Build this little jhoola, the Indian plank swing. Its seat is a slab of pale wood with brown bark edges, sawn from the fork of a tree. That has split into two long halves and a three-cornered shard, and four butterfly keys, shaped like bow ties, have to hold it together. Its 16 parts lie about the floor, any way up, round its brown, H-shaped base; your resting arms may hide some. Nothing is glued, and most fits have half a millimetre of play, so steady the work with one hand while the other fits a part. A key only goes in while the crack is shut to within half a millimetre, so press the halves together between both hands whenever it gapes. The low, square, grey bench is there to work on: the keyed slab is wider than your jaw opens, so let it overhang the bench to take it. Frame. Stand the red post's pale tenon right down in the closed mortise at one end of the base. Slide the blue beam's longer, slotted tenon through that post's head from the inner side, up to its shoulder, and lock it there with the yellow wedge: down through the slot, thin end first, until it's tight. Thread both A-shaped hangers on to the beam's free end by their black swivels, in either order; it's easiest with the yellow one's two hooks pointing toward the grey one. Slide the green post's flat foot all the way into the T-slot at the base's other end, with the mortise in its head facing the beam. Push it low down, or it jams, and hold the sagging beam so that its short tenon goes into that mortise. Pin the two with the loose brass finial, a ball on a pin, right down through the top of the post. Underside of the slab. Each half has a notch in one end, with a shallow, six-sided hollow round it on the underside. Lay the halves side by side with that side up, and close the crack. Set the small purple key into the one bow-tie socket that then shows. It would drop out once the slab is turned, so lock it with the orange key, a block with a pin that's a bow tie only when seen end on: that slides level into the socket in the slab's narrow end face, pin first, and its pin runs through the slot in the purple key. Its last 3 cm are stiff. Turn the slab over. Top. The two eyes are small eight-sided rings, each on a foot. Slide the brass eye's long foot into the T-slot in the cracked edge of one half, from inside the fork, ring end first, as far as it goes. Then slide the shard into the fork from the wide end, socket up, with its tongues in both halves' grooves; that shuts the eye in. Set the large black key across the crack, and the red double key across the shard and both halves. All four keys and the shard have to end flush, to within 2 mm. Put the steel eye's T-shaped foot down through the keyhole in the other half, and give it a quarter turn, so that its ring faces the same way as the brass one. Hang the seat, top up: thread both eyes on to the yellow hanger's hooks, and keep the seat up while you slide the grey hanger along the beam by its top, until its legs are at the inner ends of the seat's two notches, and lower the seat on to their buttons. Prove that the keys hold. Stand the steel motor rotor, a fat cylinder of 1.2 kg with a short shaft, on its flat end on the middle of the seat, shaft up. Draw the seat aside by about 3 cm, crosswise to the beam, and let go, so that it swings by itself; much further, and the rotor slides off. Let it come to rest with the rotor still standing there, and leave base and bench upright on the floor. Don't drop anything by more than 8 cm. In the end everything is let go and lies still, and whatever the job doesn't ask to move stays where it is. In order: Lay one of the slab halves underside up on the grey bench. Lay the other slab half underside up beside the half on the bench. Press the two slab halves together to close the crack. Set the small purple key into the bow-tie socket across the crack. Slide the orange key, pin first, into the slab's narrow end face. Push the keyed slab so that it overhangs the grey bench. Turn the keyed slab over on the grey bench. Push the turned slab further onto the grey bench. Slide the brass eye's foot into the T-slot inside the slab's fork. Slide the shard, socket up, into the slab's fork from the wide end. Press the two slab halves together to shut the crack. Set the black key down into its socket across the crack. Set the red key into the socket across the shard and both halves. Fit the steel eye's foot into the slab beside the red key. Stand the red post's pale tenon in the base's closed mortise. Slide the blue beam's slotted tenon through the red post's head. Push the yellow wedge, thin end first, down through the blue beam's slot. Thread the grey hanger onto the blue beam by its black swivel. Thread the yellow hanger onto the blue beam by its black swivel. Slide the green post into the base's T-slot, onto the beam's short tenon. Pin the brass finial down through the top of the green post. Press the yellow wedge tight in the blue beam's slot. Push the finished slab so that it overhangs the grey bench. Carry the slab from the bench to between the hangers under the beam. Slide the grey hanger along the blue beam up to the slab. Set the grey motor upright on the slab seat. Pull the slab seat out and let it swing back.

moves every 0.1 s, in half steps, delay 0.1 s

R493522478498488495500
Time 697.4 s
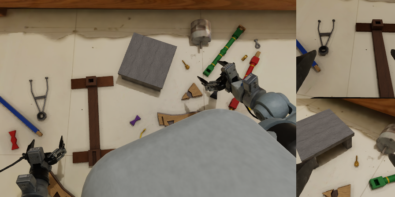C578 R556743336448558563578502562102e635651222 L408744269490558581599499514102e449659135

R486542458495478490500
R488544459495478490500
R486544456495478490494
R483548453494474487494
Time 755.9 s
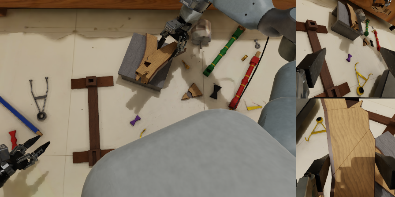C578 R514739345452566442431513571062e598653323 L411729266563536569570436469077e384623176

R521562518522486493490
R519562518520486492490
R517562517520486492490
R513558516519486494490
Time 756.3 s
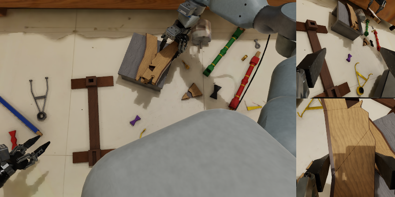C578 R518751349462576448424506565062e594652325 L411729266563536569570436469077e384623176

R509536510511492498490e488492508
R508530507509494499490e488490508
R510532512510492495490
R508530512510492495490
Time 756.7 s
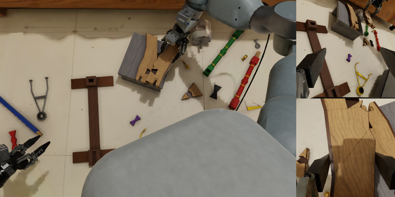C578 R520759351467581452420503560062e592651326 L411729266563536569570436469077e384623176

R504524508509494499490
R504518508507496498490
R505518504505496498490
R503516503504496500490
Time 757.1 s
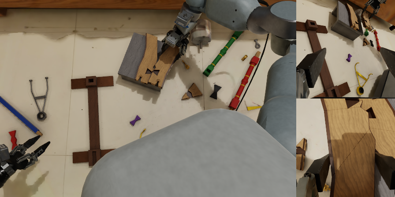C578 R521764353470584456418501557062e591652327 L411729266563536569570436469077e384623176

R505516504504496500490
R504518506505498498490
R503514503505498498490
R501508503
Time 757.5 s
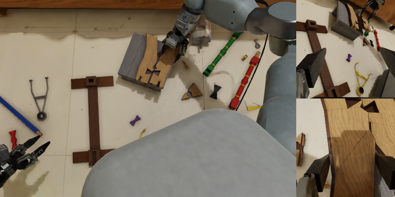C578 R522767354472586458417500555062e590652327 L411729266563536569570436469077e384623176

hold
hold
hold
R497514503499500502490
R492524504
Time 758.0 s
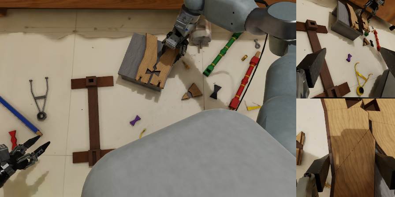C578 R522767354472586458416500555062e589653327 L411729266563536569570436469077e384623176

R492524504
R494518504499500502490
R496516505
R499516504
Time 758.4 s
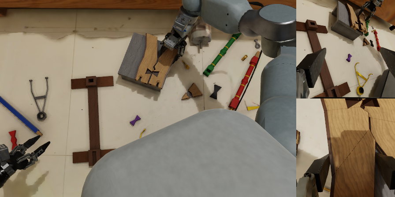C578 R521771354471586457416499555062e585655327 L411729266563536569570436469077e384623176

R497514503
R497514501
R500516500
R500510500
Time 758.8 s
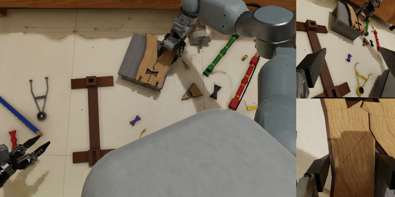C578 R520774355471586457416499555062e583657327 L411729266563536569570436469077e384623176

R502504501
hold
hold
hold
R500502500500500500514
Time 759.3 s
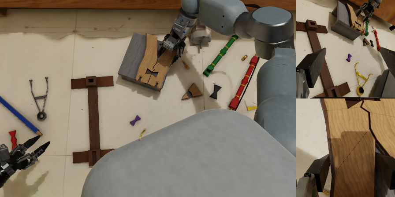C578 R520775355471586457416499555062e582658327 L411729266563536569570436469077e384623176

R500502500500500500508
R508480512500500500506
R516458521
R518442532
